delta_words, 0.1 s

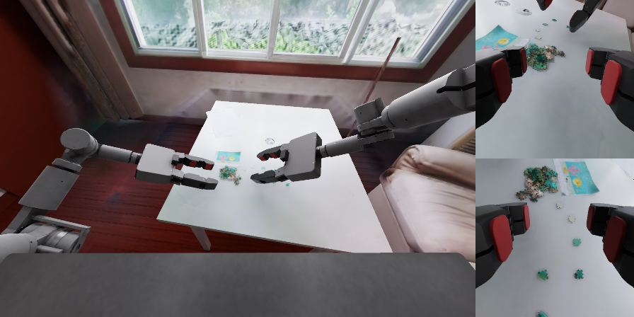R 99 605 479, -64 70 32, 30 -16 94, 106. L -116 595 436, 87 48 11, 20 -16 -97, 106. Base. Camera 665, 0 75 67, 100 0 0

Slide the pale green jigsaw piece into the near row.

R left 2 tipaway 0 L right 0 B500500500
